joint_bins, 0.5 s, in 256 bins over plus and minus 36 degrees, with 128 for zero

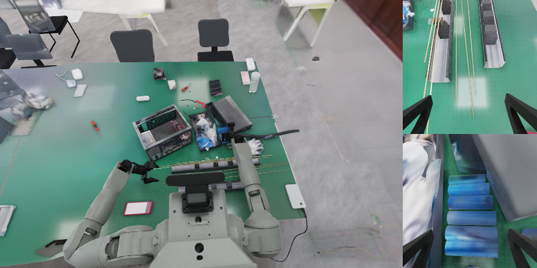R joints -21 -15 10 73 -22 -47 4, 758 -249 72, 69 18 -70, 12 -98 -14, 89. L joints -1 54 -14 -103 13 8 73, 451 249 155, -1 -77 -64, -100 2 -1, 89. Camera -99 -12 1382, 56 -3 -83, -8 -100 -2

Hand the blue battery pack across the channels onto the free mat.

115 131 134 99 130 129 129 254 128 128 128 128 128 128 128 255
